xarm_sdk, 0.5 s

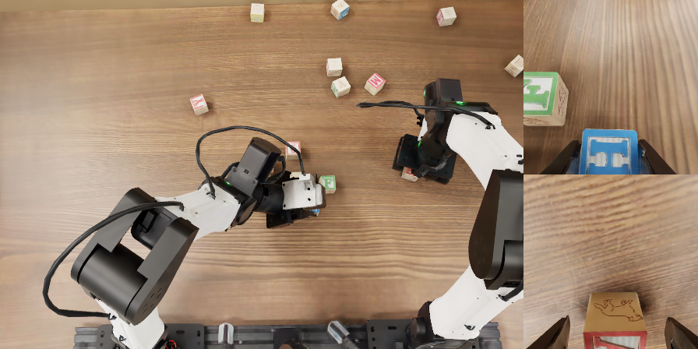R 327 -276 23, -1 0 -100, -34 -94 1, 59. L 254 -57 28, -1 -77 -64, -100 -1 3, 30. Camera 41 26 898, 31 1 -95, -2 -100 -2
right.set_servo_cartesian([326.5, -275.7, 22.6, 179.7, 0.7, -19.8])
right.set_gripper_position(550)
left.set_servo_cartesian([254.4, -56.6, 27.8, 177.7, -50.2, -87.7])
left.set_gripper_position(278)

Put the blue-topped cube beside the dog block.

right.set_servo_cartesian([326.4, -275.7, 22.3, 179.7, 0.7, -19.8])
right.set_gripper_position(546)
left.set_servo_cartesian([248.1, -56.4, 29.0, 178.4, -51.2, -89.7])
left.set_gripper_position(0)
